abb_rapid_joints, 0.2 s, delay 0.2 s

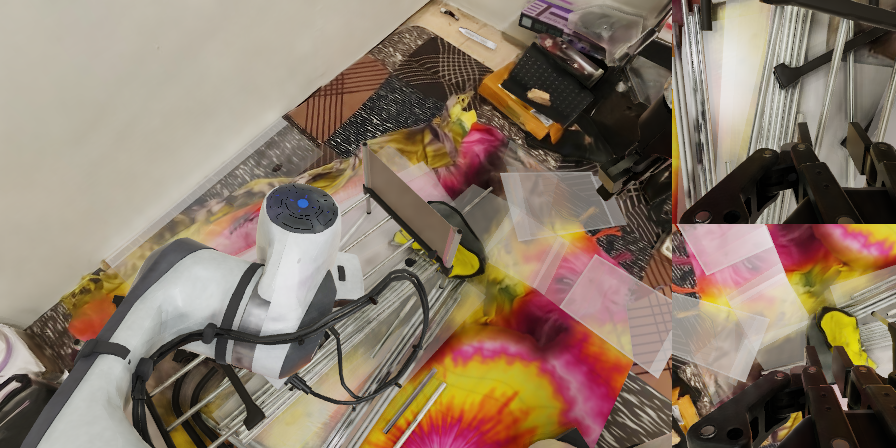R joints 14 -38 -30 -134 -18 100 -8, 346 -467 381, -1 -1 -100, 1 100 -1, 16. L joints -16 4 -22 -125 9 119 23, 408 16 204, -6 18 -98, 92 39 1, 32. Camera 242 11 890, 40 -20 -90, -44 -90 0
T_ROB_R: MoveAbsJ [14.2,-37.8,-30.4,-134.0,-18.2,99.5,-8.0], vmax, fine, tool0;
T_ROB_R: g_MoveTo 15.5;
T_ROB_L: MoveAbsJ [-16.4,3.7,-21.7,-124.8,8.5,119.2,22.7], vmax, fine, tool0;
T_ROB_L: g_MoveTo 32.1;

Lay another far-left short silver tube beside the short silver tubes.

T_ROB_R: g_MoveTo 15.8;
T_ROB_L: MoveAbsJ [-13.5,7.2,-18.9,-120.3,10.3,116.8,29.0], vmax, fine, tool0;
T_ROB_L: g_MoveTo 32.3;
